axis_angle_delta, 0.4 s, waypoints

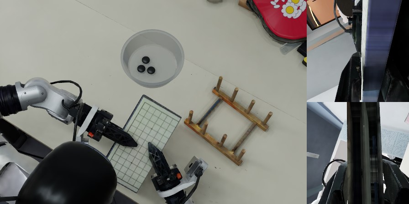R 218 -3 163, 45 78 43, 37 27 -89, 37. L 198 32 179, 10 -96 -28, 35 29 -89, 17. Camera -19 -158 1076, 33 21 -92, 53 -85 0

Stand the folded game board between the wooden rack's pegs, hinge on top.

right position: -0.1 0.1 -0.1; rotation: -0.16 0.48 0.86 0.5; gripper: 0.0
left position: -0.5 3.1 1.3; rotation: -1.00 0.05 0.05 0.6; gripper: 3.0
